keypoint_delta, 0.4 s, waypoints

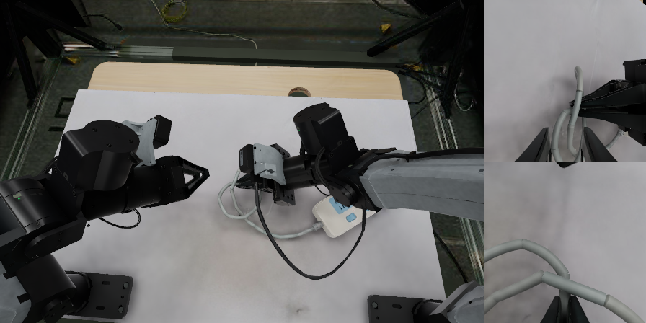R -13 510 162, -86 51 -2, -4 -3 100, 6. L -92 449 159, 62 67 40, 75 -66 -5, 22. Camera 558, -3 93 38, 100 3 0

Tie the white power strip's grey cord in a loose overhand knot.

R493493477497499520495490507 L492502531530484444532499443
